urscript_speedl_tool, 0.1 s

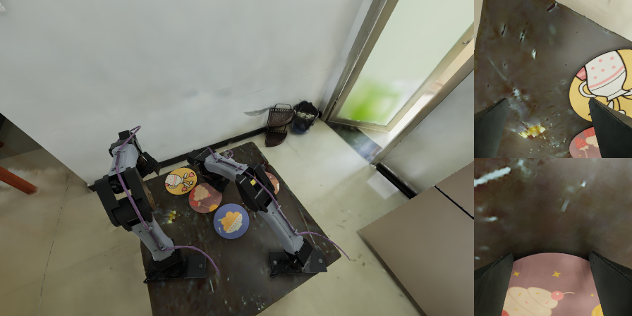R -96 809 464, 25 92 31, 76 1 -65, 81. L -398 724 442, -23 96 18, 61 0 79, 86. Camera 827, 0 79 62, 100 -1 0

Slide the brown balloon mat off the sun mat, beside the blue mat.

speedl(in_tool([0.004, 0.002, -0.003, 0.00, 0.00, 0.00]), a=5) # right
rq_move(13) # right
speedl(in_tool([0.000, 0.000, 0.000, 0.00, 0.00, 0.00]), a=5) # left
rq_move(4) # left
